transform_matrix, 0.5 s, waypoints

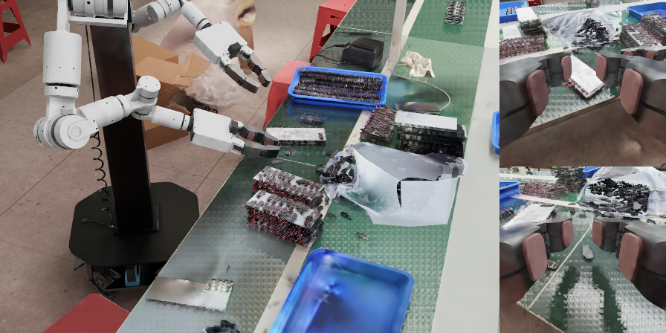R 506 -370 54, 94 -6 -35, -8 -100 -5, 37. L 491 -158 173, 58 -67 -46, -77 -64 -3, 47. Base. Camera 203 -2036 1131, 11 82 -56, 99 -13 0
right matrix: 0.342 -0.084 0.936 0.506 -0.071 -0.995 -0.063 -0.370 0.937 -0.045 -0.347 0.054; gripper: 0.037
left matrix: 0.273 -0.766 0.583 0.491 -0.373 -0.642 -0.669 -0.158 0.887 -0.035 -0.461 0.173; gripper: 0.047
base: 0.000 0.000 0.000

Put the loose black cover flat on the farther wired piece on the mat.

right matrix: 0.266 0.073 0.961 0.502 -0.020 -0.996 0.082 -0.373 0.964 -0.041 -0.263 0.047; gripper: 0.036
left matrix: 0.271 -0.767 0.582 0.491 -0.374 -0.641 -0.670 -0.158 0.887 -0.036 -0.460 0.173; gripper: 0.046
